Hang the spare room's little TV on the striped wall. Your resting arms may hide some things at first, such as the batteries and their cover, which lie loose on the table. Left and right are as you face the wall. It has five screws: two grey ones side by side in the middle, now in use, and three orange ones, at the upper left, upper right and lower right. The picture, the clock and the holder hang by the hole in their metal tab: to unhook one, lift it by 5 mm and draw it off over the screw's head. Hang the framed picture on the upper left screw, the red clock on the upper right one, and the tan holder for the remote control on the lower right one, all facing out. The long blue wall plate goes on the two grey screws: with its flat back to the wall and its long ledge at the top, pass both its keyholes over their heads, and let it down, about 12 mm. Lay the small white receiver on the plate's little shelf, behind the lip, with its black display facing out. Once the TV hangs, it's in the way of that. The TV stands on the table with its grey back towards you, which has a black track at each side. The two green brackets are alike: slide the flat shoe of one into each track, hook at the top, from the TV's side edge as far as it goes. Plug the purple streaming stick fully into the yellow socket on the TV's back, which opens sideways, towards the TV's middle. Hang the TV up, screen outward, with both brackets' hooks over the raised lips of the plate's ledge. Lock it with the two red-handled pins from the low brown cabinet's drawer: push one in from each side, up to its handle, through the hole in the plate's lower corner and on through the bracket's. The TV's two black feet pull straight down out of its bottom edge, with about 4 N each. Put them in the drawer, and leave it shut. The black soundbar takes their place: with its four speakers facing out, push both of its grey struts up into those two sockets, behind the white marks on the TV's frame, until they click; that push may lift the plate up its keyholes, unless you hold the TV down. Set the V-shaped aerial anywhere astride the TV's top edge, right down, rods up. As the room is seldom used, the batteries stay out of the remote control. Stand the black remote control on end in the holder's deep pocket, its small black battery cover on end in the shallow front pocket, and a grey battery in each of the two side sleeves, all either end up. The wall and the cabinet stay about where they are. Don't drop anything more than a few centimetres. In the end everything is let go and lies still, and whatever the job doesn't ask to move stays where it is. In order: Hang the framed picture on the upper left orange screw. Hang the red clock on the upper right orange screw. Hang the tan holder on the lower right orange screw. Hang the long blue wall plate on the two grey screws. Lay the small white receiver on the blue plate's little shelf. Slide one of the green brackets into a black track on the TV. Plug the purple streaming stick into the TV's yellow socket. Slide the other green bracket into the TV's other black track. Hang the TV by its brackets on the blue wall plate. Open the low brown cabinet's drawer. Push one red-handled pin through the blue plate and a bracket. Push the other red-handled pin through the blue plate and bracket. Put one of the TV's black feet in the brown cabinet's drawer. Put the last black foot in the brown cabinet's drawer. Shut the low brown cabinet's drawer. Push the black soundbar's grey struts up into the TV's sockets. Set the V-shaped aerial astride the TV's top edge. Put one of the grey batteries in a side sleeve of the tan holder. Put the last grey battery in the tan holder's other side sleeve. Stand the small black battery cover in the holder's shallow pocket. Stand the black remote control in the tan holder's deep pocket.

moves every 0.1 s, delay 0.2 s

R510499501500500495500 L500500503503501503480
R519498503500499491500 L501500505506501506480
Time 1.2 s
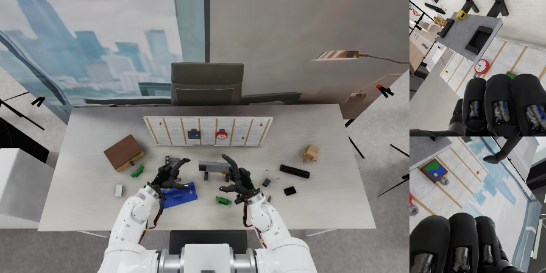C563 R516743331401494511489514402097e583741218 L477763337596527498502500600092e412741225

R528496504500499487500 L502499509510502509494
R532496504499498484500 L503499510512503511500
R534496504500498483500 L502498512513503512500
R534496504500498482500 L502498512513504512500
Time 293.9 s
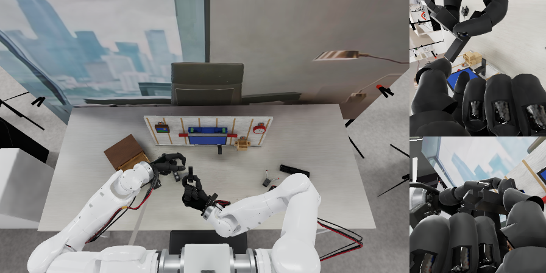C563 R484752331499471596600503502016e582716304 L477745342598514488500565576018e382713252

L508500499
L509500499
L509500499
L507500499
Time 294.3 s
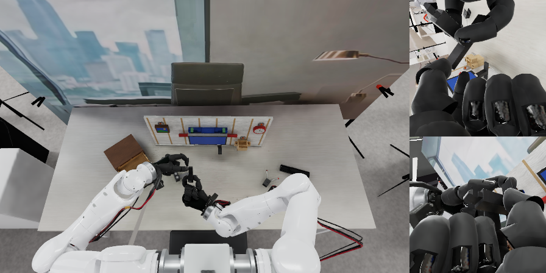C563 R484752331499471596600503502016e582716304 L480746341598513487501565576018e383715253

L506500499
L507500499
L508500499
L507499499
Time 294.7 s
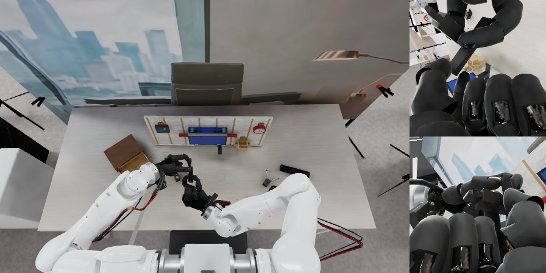C563 R484752331499471596600503502016e582716304 L483747341598513487501565576018e385717254

L504499499
hold
hold
hold
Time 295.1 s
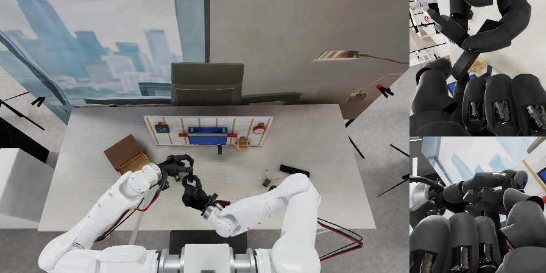C563 R484752331499471596600503502016e582716304 L484747340598513487502565576018e385718254

L500499500500501500484
L500500500499501500484
hold
hold
hold
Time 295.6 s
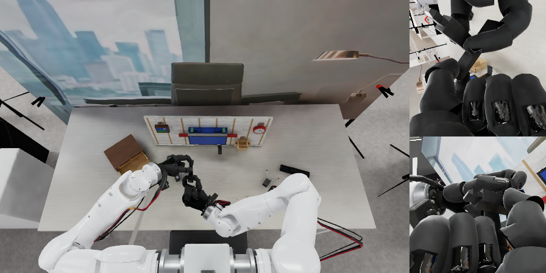C563 R484752331499471596600503502016e582716304 L485747340598513486502565576006e385718255

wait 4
R500500500501500500515
R500500500501500500515
R500500499501500500512
hold
hold
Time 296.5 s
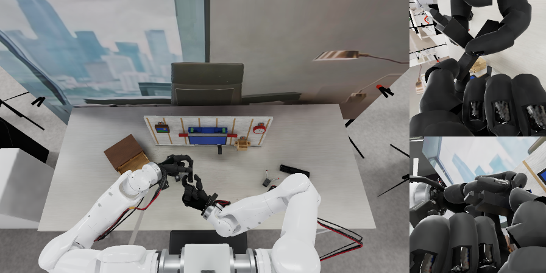C563 R484752331499470595600503502025e582716304 L484747340598513486502566575006e385718255

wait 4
R500508500
R500514500
R500512499
R499510499e484495510
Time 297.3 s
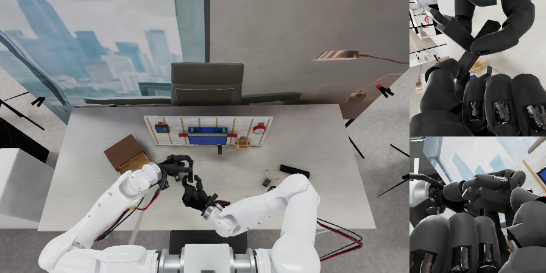C563 R484755331499469595600502502026e581716304 L485747340598513486502566575006e385718255

R499510499e480492513
R496506499
R497506500
R499507500e487497506
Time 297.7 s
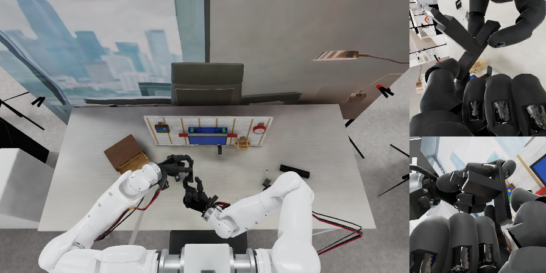C563 R484758331499470595600502501026e576716306 L485747340598513486502566575006e385718255

R500507499e486496507
R497505499
R498504500
R499502500
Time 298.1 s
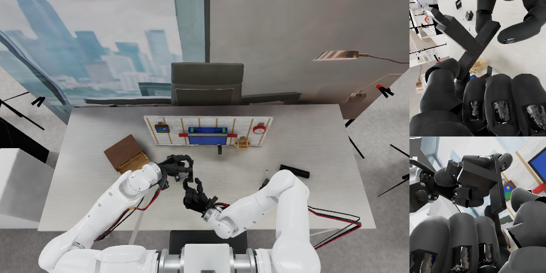C563 R483761331499469595600502502026e572716307 L485747340598513486502566576006e385718255

hold
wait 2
R509510503494500503500
R518519505489500506500
R525526507487500506500 L494503502502501503498
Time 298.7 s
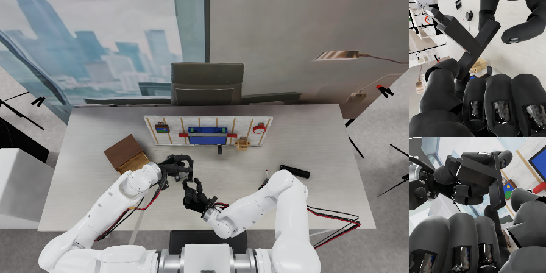C563 R484762331499471596600504502026e572716307 L485747340598513486502566576006e385718255

R526527507486500506500 L488506503503501507498
R520520506490501504500e506498499 L489506504502501506498
R521519506489501505500e506497500 L483509505502502510498
R522520506486499509500 L475514507504503514498
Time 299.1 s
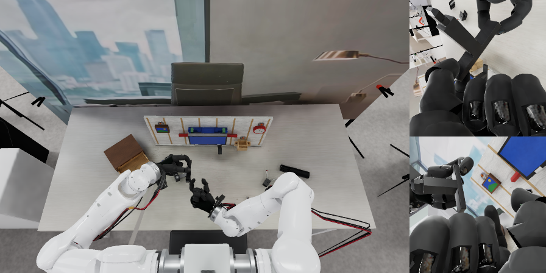C563 R493773333501491600599514500026e578717305 L482748341597519485500563577006e384716255

R527520508485500510500 L469516509505503517498
R528517507485501509500 L468517509505504517498
R526513505485501510500 L468516509505504517498
R524508505485500511500 L468516509505504518498
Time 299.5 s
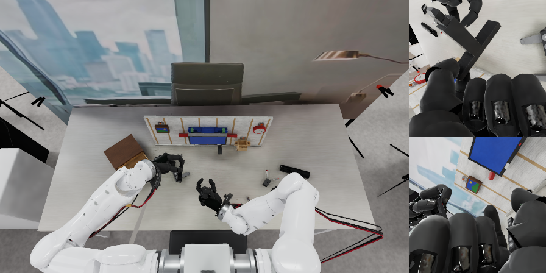C563 R501780335500510600596527497026e581716304 L472754343590539482492558581006e382711256

R521503504486500512500 L469516509506504518498
R521499504486501512500 L469516509506504517498
R519496502486502512500 L469517508505504517498
R517492502487502513500e524490489 L469517508505504517498
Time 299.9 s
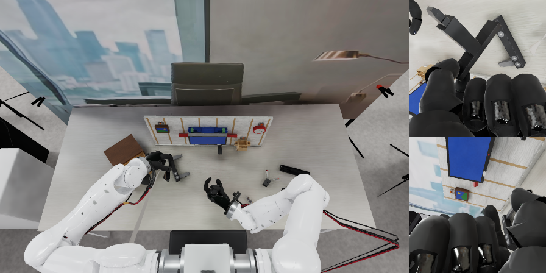C563 R511783337496534594589543488026e589712302 L458762347573565480483546587006e380707258

R515487501488501513500e526489487 L469516508505504517498
R517484501488503514500 L469517507505504517498
R515481501488503514500 L469517508505504517498
R513481500488502514500e540498460 L469517507504503517498
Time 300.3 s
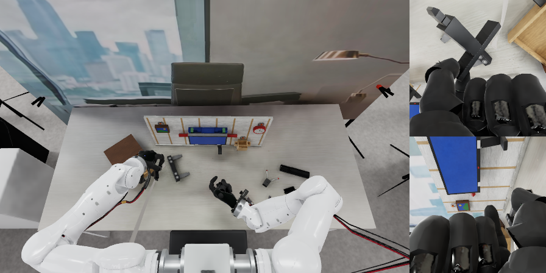C563 R517779337490551586579556476026e599708296 L445769350553583482478533592006e380705259

R517480501488503515500e538498457 L470517507505503517498
R520482499488504514500 L470517507505504517498
R517482499488504514500 L470518507504504516498
R514480499488503515500 L470518507505504516498
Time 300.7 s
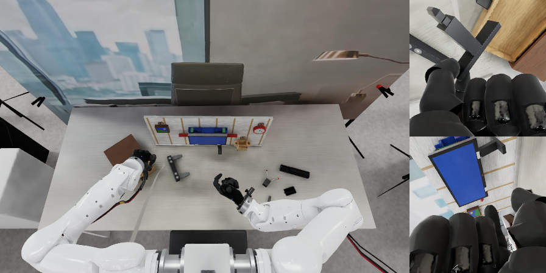C563 R522773336480563575566565462026e610706286 L432776353528595487477520595006e380705259

R513479500489502515500 L471519506505504517498
R513479500489502514500e519491469 L472519506504504517498
R513479501489502514500e518493465 L472519506504504516498
R516481499488503514500 L472518507505504516498
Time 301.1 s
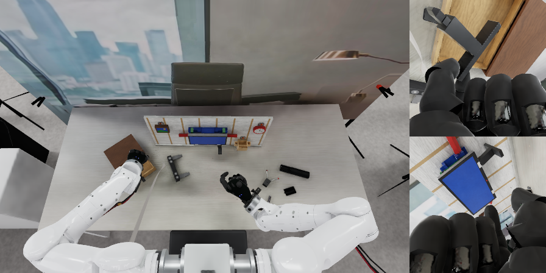C563 R526765336467571563550569448026e617701277 L419783356502600493480507598006e380706260

R516482498488502514500 L476520505504503513498
R514481499488502514500 L481523503503502510498
R515482500488502513500 L489526501501501506498
R514481499488502513500 L496528499
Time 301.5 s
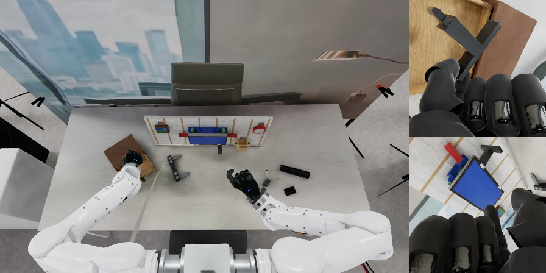C563 R532759335454573550533566433026e623697266 L409791359482598501485496599006e382709260

R515481501488502513500 L499517500
R514480501488501513500 L499506500
R515481502488501512500
R515481502488501512500
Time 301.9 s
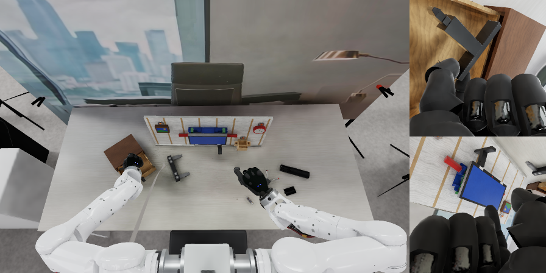C563 R537754335442573537521558421026e625691259 L408798359480598500485497599006e383712261

R515481503487501512500
R515481503487501512500
R516482503488501511500
R515485503489501510500
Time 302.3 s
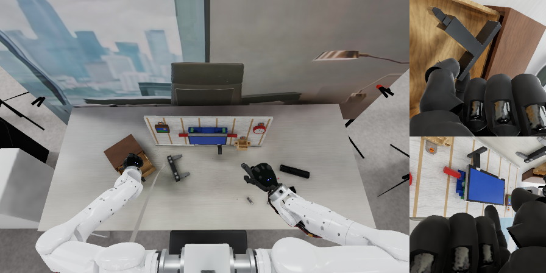C563 R543747335428566521510540409026e627685251 L408798359480598500485497599006e384712261

R510489503493501506500
R509491503494501505500
R508491502493500506500
R508492503495500505500
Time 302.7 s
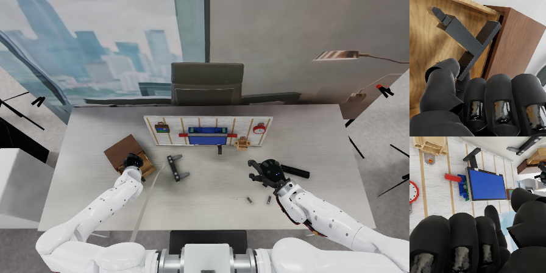C563 R547743335421559513505527404026e627682246 L408798359480598500485497599006e384712261

R508493503496500504500
R505495502497500502500
R505494502497500502500
R505493502496500504500
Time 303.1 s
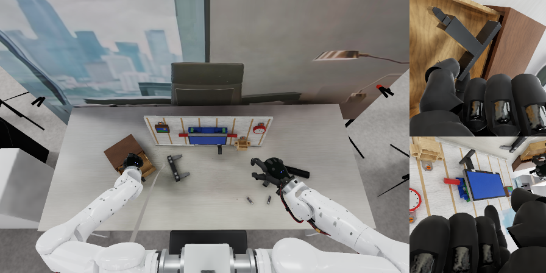C563 R549741335417556508504520402026e627681244 L408798359480598500485497599006e384712261

R507493503496501504500
R505496502
R502497501
R500498501
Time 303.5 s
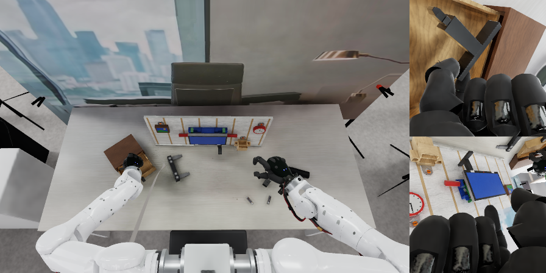C563 R551740336415552505503514401026e627680243 L408798359480598500485497599006e384712261

R500498501
R500498501
R500498501
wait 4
L500504500
L499507500501499501498
L499507499
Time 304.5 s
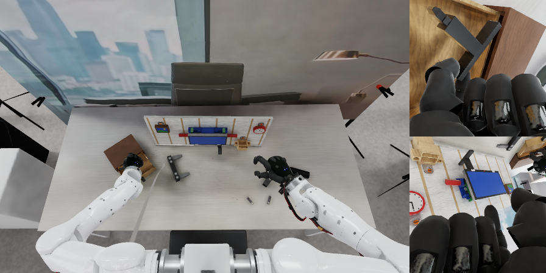C563 R551739336415552505503515401026e627680242 L408798359480598501485496599006e384713261

L501509497
L500509497
L500510497
L500508497
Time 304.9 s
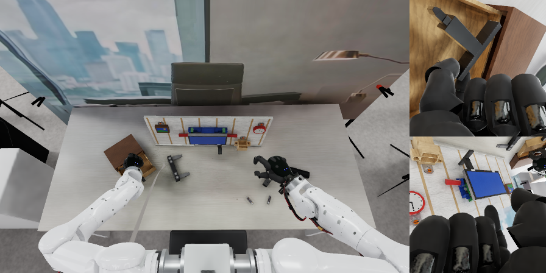C563 R551739336415552505503515401026e627680242 L408800360480598502484495599006e385714262

L501505498
L501503498
L500503498
L500502498
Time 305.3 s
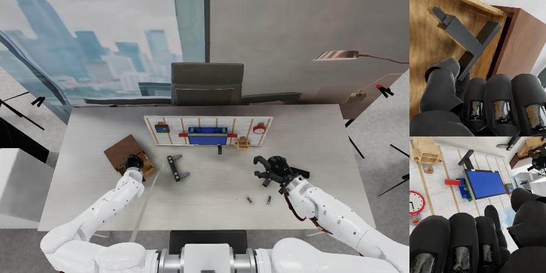C563 R551739336415552505503515401026e627680242 L408802360480598501484495599006e385715262

L500502497
L500502498
hold
hold
hold
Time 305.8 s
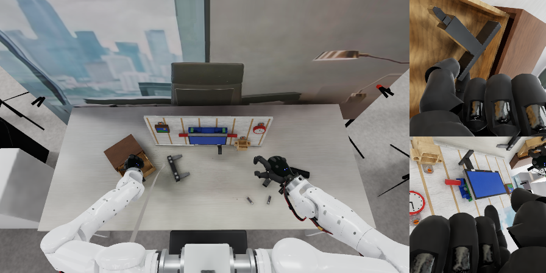C563 R551739336415552505503515401026e627680242 L408802359480598501484496599006e385715262

L500502499
L500505499
L500506500
L501506500
L501505501
L501506500
L501504500
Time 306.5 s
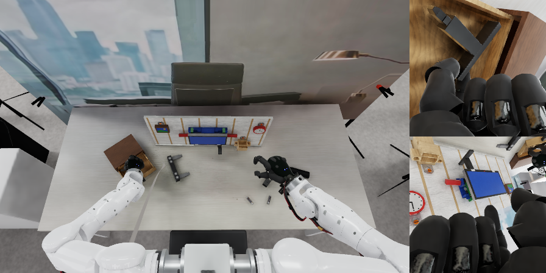C563 R551739336415552505503515401026e627680242 L408805359480598501484496599006e386716262

L500500500
L500500500
L500499500
hold
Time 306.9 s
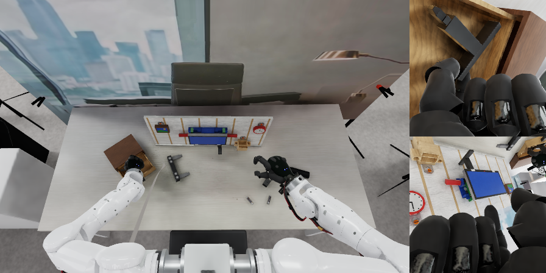C563 R551739336415552505503515401026e627680242 L407805359479598501484495599006e386716262

hold
L500500500501500500514
L500500500501500500514
L500500500500500500508
hold
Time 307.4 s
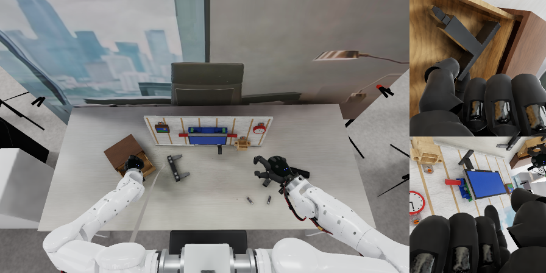C563 R551739336415552505503515401026e627680242 L407805359479598502484495599009e386716262

hold
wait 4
L501494499
L502487498
L500478500
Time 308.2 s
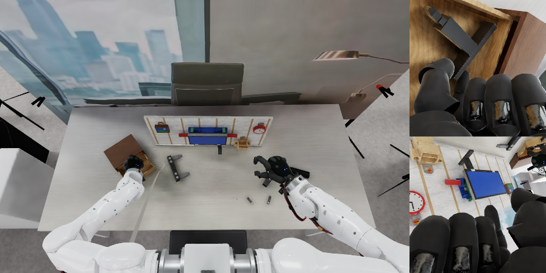C563 R551739336415552505503515401026e627680242 L407804359480598501484496599014e385715262

L499473502
L499481503
L499492503
L500498501
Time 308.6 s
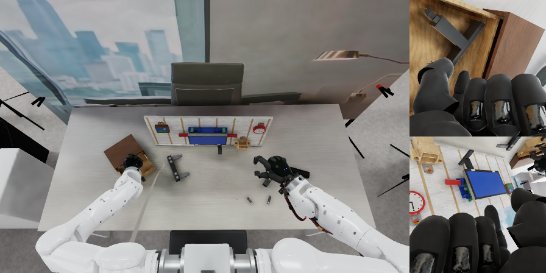C563 R551739336415552505503515401026e627680242 L407796359480598501484496599015e383712261

L499498501
L499498501
L499499501
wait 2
R498496500503498497500 L507491498501501495500
R496492500505497493500 L513482494502502490500
R493487501508497490500 L516475491502504487500
R491484501510496489500 L518473489502504485500
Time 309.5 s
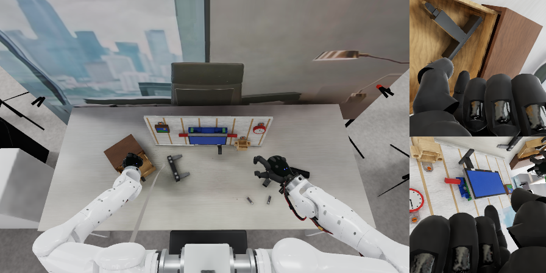C563 R551738336417556505506518402026e627680242 L410793358487599503485495599015e381709259

R494489500507497493500 L511481493502503490500
R494488500507497492500 L512482492502503491500
R492486500509496489500 L518478489501504486500
R493487501508496492500 L512482492501503490500
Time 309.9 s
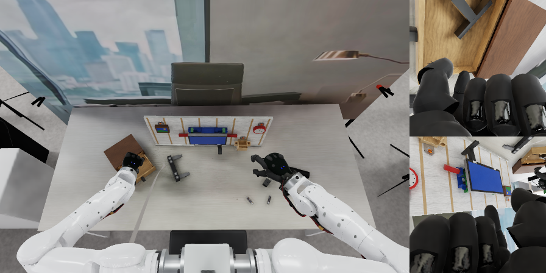C563 R548734336425566509514528405026e627679240 L417784354506600506489495599015e378700254

R494488501508497492500 L510482492502503491500
R492486501510496489500 L518477489502504486500
R493488500507497492500 L512482492501503491500
R494487500507497492500 L511483492501503491500
